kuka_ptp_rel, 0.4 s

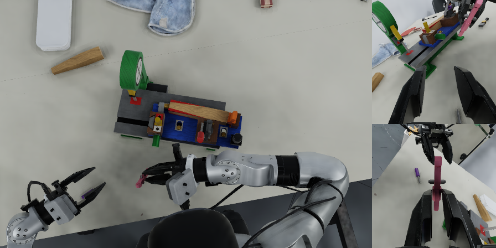R joints -53 -57 59 -39 23 12 14, 195 63 124, 14 94 -30, 83 5 55, 10. L joints 3 81 -24 8 -54 -59 -49, 216 175 111, 42 -89 -15, -86 -34 -39, 34. Camera 81 8 926, 25 -5 -97, -21 -98 0

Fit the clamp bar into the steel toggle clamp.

R: PTP_REL {A1 5.89, A2 3.55, A3 0.46, A4 7.46, A5 -6.95, A6 -7.25, A7 0.22}
R: GRIP(0.0)
L: PTP_REL {A1 3.32, A2 -0.09, A3 6.07, A4 -11.39, A5 22.81, A6 0.21, A7 12.68}
L: GRIP(19.2)
